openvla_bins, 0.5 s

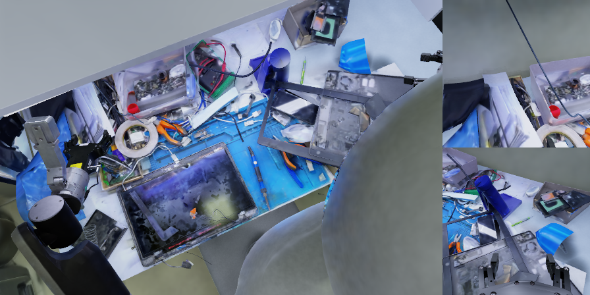R 441 -175 633, -63 -34 70, 65 -72 24, 69. L -325 -23 706, -12 -63 77, 99 -15 4, 69. Camera 819, 0 -28 -96

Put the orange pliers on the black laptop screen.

128 128 128 128 128 128 255 163 133 145 148 140 117 220
